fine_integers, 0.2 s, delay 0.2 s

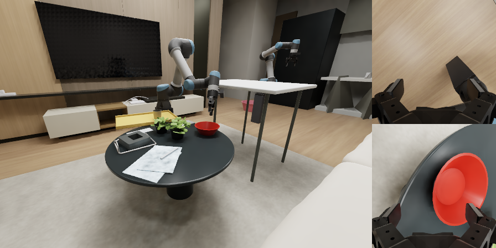R 617 -784 550, 33 -38 -86, 56 -66 50, 85. L 331 850 876, -3 1 -100, -65 -76 1, 85. Camera 1373 -1480 838, -79 51 -34, 55 84 0
61661,-78406,55002,24764,9033,2499,8489,33121,84969,87601,29474,-10793,-522,8496

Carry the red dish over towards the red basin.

61412,-78387,54676,24766,9065,2415,8489,33116,84971,87588,29475,-10793,-527,8496
